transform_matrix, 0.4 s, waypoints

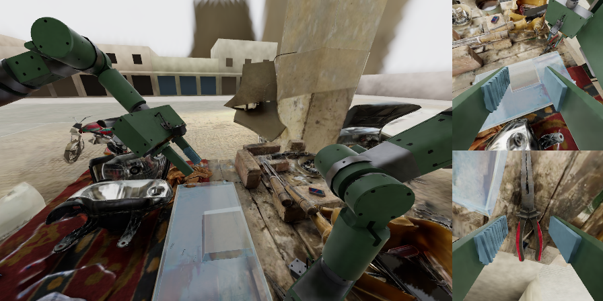R 252 -160 39, 1 0 -100, 53 -85 0, 55. L 442 81 251, -12 -63 -76, -99 17 1, 48. Base. Camera 132 -3 430, 91 0 -42, 0 -100 0
right matrix: 0.851 0.525 0.010 0.252 0.525 -0.851 0.001 -0.160 0.009 0.004 -1.000 0.039; gripper: 0.055
left matrix: -0.125 -0.985 -0.115 0.442 -0.755 0.170 -0.634 0.081 0.644 0.008 -0.765 0.251; gripper: 0.048
base: 0.000 0.000 0.000

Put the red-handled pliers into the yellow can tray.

right matrix: 0.851 0.525 0.010 0.253 0.525 -0.851 0.001 -0.160 0.009 0.004 -1.000 0.028; gripper: 0.056
left matrix: -0.124 -0.986 -0.115 0.443 -0.754 0.168 -0.634 0.081 0.645 0.008 -0.764 0.251; gripper: 0.047
